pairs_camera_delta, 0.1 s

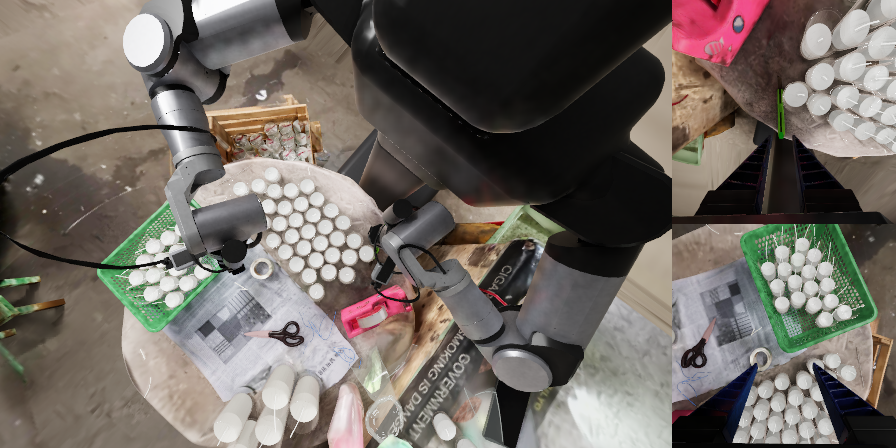R -279 64 674, -40 26 88, -42 -91 8, 82. L 138 52 758, -5 16 99, -92 -40 2, 32. Camera 869, 0 -9 -100

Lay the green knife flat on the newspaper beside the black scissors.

R: position x=+0 y=+0 z=+0 grip=+1 | L: position x=+4 y=-4 z=+6 rotation rx=-0.6 ry=+0.5 rz=-0.6 grip=-1
